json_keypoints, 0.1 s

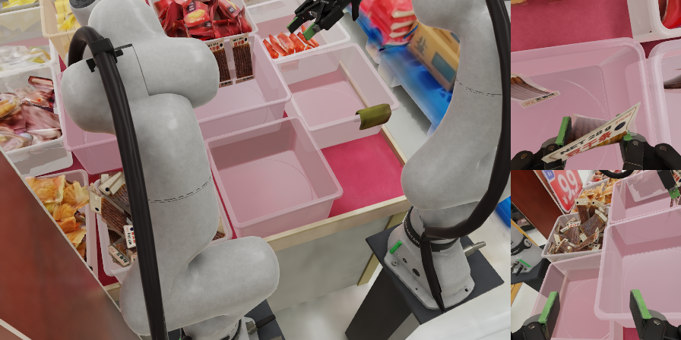R 534 -184 382, -22 89 -40, 92 6 -38, 76. L 718 205 231, 25 -23 -94, -22 -96 17, 52. Camera -283 304 1113, 53 -24 -82, -41 -91 0
{"right": {"points": [560.7, -290.7, 429.7, 490.0, -186.6, 400.0, 578.6, -181.0, 363.7]}, "left": {"points": [687.7, 232.0, 344.4, 709.8, 170.4, 237.6, 725.9, 239.4, 225.3]}}

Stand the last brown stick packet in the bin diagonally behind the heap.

{"right": {"points": [560.6, -290.3, 432.9, 489.7, -186.6, 402.5, 578.9, -180.5, 367.1]}, "left": {"points": [698.4, 230.6, 328.5, 726.4, 191.5, 217.2, 732.0, 224.4, 212.2]}}
